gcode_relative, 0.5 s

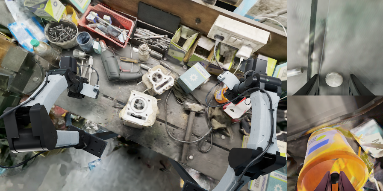R 487 -226 84, 9 -4 -100, 91 -41 9, 11. L 218 430 13, -1 0 -100, -98 -20 1, 33. Camera 184 74 844, 17 8 -98, 42 -91 0

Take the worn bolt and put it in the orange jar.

T1 G91 G1 X1.9 Y-0.5 Z-14.6 A0.0 B0.0 C0.0 S0.0
T2 G91 G1 X-0.1 Y-0.1 Z0.6 A0.0 B0.0 C0.0 S34.5
